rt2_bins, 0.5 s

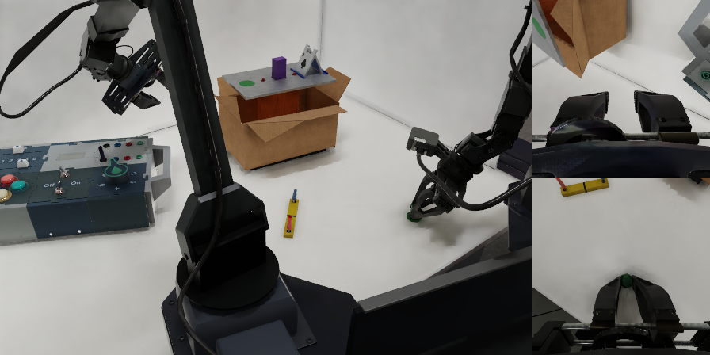R 158 -141 26, 36 35 -86, 70 -71 0, 17. L 511 262 188, 52 -56 -65, -4 74 -67, 29. Camera -395 415 586, 76 -33 -56, -39 -92 0

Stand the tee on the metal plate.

0 138 134 163 122 134 126 243 128 128 128 128 128 128 148
